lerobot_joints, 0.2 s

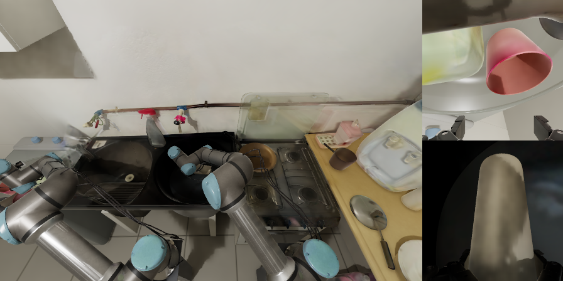R joints 131 -27 64 -126 -110 -41, 573 231 -119, 21 -28 -94, -96 10 -25, 77. L joints 150 -27 48 -160 -84 8, 375 1262 133, 28 70 -65, -85 50 17, 88. Camera -106 58 970, 66 4 -75, 3 -100 -2
{"right_j1.pos": 130.8, "right_j2.pos": -26.6, "right_j3.pos": 63.8, "right_j4.pos": -126.1, "right_j5.pos": -110.5, "right_j6.pos": -41.5, "right_grip.pos": 88, "left_j1.pos": 149.7, "left_j2.pos": -26.8, "left_j3.pos": 47.7, "left_j4.pos": -159.7, "left_j5.pos": -83.5, "left_j6.pos": 7.6, "left_grip.pos": 100}

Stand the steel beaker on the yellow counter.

{"right_j1.pos": 131.0, "right_j2.pos": -27.5, "right_j3.pos": 64.3, "right_j4.pos": -125.9, "right_j5.pos": -110.5, "right_j6.pos": -41.3, "right_grip.pos": 42, "left_j1.pos": 149.7, "left_j2.pos": -26.8, "left_j3.pos": 47.7, "left_j4.pos": -159.7, "left_j5.pos": -83.5, "left_j6.pos": 7.6, "left_grip.pos": 100}
